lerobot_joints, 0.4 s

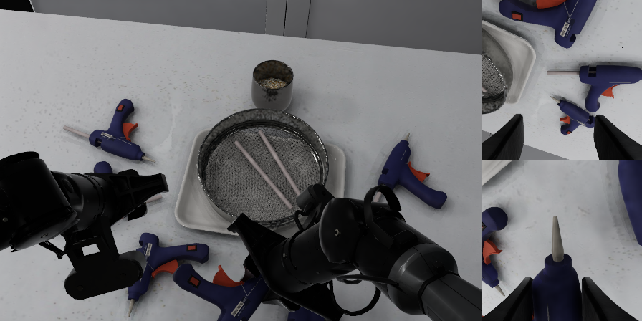R joints 36 99 -58 33 42 41, 250 -29 89, 3 41 -91, -45 -81 -38, 30. L joints -36 80 -53 21 46 100, 290 161 162, 48 0 -87, -36 91 -20, 53. Camera 4 -47 718, 56 10 -82, 17 -98 0
{"right_j1.pos": 35.6, "right_j2.pos": 98.6, "right_j3.pos": -58.1, "right_j4.pos": 33.5, "right_j5.pos": 41.5, "right_j6.pos": 41.0, "right_grip.pos": 29, "left_j1.pos": -35.8, "left_j2.pos": 80.0, "left_j3.pos": -53.2, "left_j4.pos": 21.4, "left_j5.pos": 45.9, "left_j6.pos": 99.7, "left_grip.pos": 50}

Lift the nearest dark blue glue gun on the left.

{"right_j1.pos": 21.4, "right_j2.pos": 105.7, "right_j3.pos": -66.5, "right_j4.pos": 8.5, "right_j5.pos": 62.2, "right_j6.pos": 9.6, "right_grip.pos": 0, "left_j1.pos": -37.9, "left_j2.pos": 89.6, "left_j3.pos": -48.9, "left_j4.pos": 11.2, "left_j5.pos": 43.6, "left_j6.pos": 116.4, "left_grip.pos": 50}
